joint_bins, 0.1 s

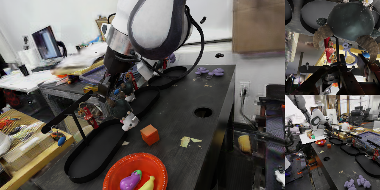R joints 26 17 -3 -132 17 187 -13, 629 226 226, 56 20 -80, -31 95 1, 28. Camera 243 539 449, 54 -70 -46, -84 -50 -22

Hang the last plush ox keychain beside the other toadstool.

122 136 137 131 124 144 128 0
